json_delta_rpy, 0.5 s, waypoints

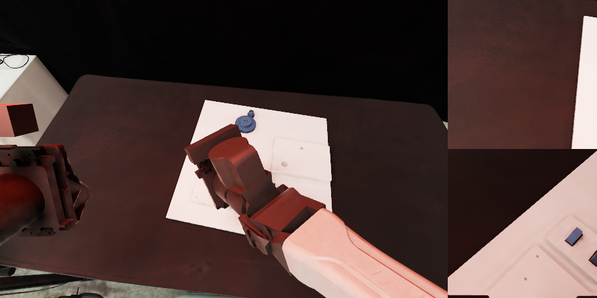R 416 52 64, 62 42 -66, 56 -83 0, 13. L 335 254 213, 74 3 -67, 3 -100 -1, 23. Camera 225 38 528, 53 0 -85, 1 -100 1

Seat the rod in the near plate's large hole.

{"right": {"position": {"x": -0.7, "y": 0.5, "z": -22.4}, "rotation": {"roll": -1.6, "pitch": 2.2, "yaw": 0.5}, "grip": 0.00}, "left": {"position": {"x": 0.1, "y": 0.0, "z": -0.3}}}
